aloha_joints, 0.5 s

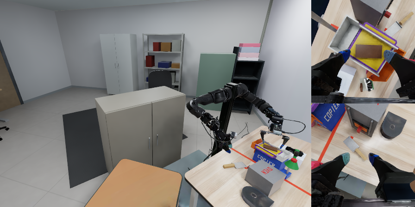R joints -57 71 7 118 54 -7 -12, 204 -220 150, 59 25 -77, 38 -92 -1, 50. L joints -52 -37 66 79 -55 -29 45, 353 50 164, 24 -53 -81, -92 -39 -1, 91. Camera 590 -1112 843, -76 52 -39, 56 83 0
[-0.913, -0.651, 1.153, 1.375, -0.957, -0.507, 0.781, 0.96, -0.998, 1.243, 0.126, 2.063, 0.942, -0.126, -0.211, 0.53]

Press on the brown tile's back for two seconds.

[-0.898, -0.632, 1.167, 1.337, -0.934, -0.526, 0.750, 0.97, -0.998, 1.243, 0.126, 2.063, 0.942, -0.126, -0.211, 0.53]
